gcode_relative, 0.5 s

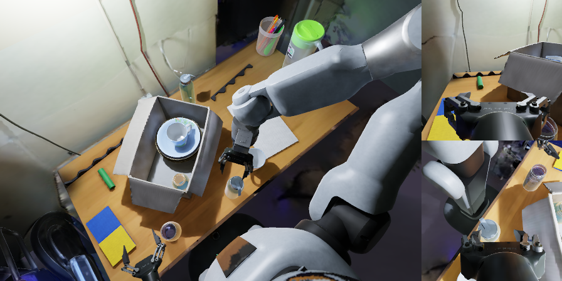R 241 -163 220, -23 33 -92, 83 55 -1, 68. L 294 211 150, 95 -16 -27, -16 -99 2, 102. Camera 147 11 963, 30 -25 -92, -63 -77 0

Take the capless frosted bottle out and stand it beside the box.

T1 G91 G1 X42.5 Y54.6 Z10.1 A-1.6 B0.2 C13.2 S69.6
